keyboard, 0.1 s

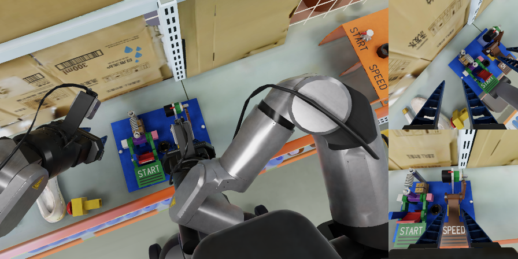R -25 782 113, -17 80 57, 96 0 29, 39. L -230 708 121, 18 91 38, 90 0 -43, 40. Camera 846, 0 98 19, 100 0 0

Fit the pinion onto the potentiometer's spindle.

R> d7 r4 w4 k2 e5 j3 x1 L> x1
